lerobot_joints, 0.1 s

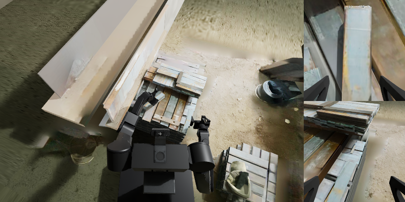R joints 16 15 -13 -113 -20 5 31, 378 -324 109, 94 -1 -35, -1 -100 -1, 99. L joints 39 -4 -27 60 22 -25 -67, 568 33 47, 34 -34 -88, -71 -70 0, 73. Camera -163 41 1288, 50 1 -86, 2 -100 1
{"right_j1.pos": 15.7, "right_j2.pos": 15.5, "right_j3.pos": -13.4, "right_j4.pos": -112.8, "right_j5.pos": -19.9, "right_j6.pos": 4.9, "right_j7.pos": 30.9, "right_grip.pos": 99, "left_j1.pos": 39.4, "left_j2.pos": -3.8, "left_j3.pos": -27.2, "left_j4.pos": 59.8, "left_j5.pos": 21.8, "left_j6.pos": -24.5, "left_j7.pos": -66.6, "left_grip.pos": 73}

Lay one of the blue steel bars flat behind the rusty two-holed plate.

{"right_j1.pos": 15.7, "right_j2.pos": 15.5, "right_j3.pos": -13.4, "right_j4.pos": -112.8, "right_j5.pos": -19.9, "right_j6.pos": 4.9, "right_j7.pos": 30.9, "right_grip.pos": 99, "left_j1.pos": 39.1, "left_j2.pos": -3.7, "left_j3.pos": -27.3, "left_j4.pos": 59.8, "left_j5.pos": 21.5, "left_j6.pos": -24.4, "left_j7.pos": -66.7, "left_grip.pos": 72}
